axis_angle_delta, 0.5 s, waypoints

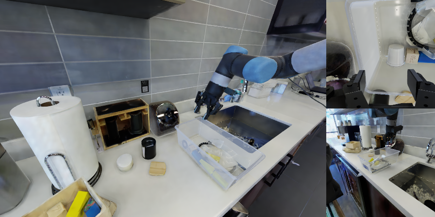R 543 12 354, 18 28 -94, -98 14 -15, 52. Camera 232 462 636, 73 -52 -45, -58 -82 2

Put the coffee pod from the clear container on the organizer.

position: -0.4 3.2 -14.7; rotation: 0.33 0.46 -0.83 1.3; gripper: 5.2
